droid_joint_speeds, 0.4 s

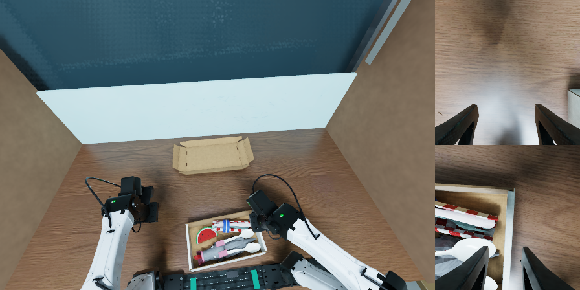R joints 34 58 42 -57 8 24, 182 -161 116, 32 4 -95, 14 -99 0, 29. L joints 7 69 55 -64 3 6, 228 272 147, 24 -1 -97, 2 -100 1, 52. Camera -45 9 872, 65 -4 -76, -8 -100 -2

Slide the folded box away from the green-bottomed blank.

[-0.11, 0.24, -0.32, 0.53, 0.00, -0.04, 0.69, 0.01, 0.00, 0.00, 0.00, 0.02, 0.01, 0.44]
